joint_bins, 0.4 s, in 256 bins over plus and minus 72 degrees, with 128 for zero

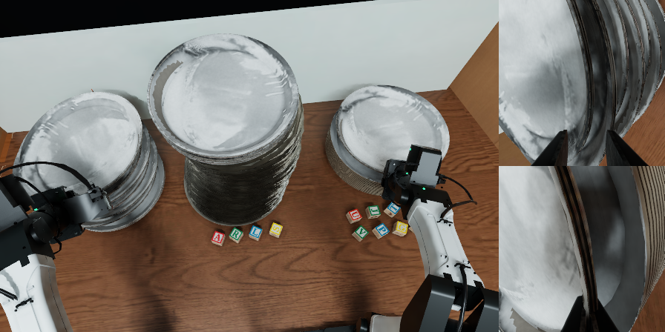R joints -21 88 60 -22 -4 87, 386 -388 149, 61 -19 -77, -74 22 -64, 4. L joints 26 81 85 -57 14 100, 338 379 284, 63 7 -77, -75 -20 -63, 26. Camera 54 11 912, 46 -3 -89, -10 -99 -2

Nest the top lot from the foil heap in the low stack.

128 128 127 128 128 128 2 128 128 128 128 128 128 69
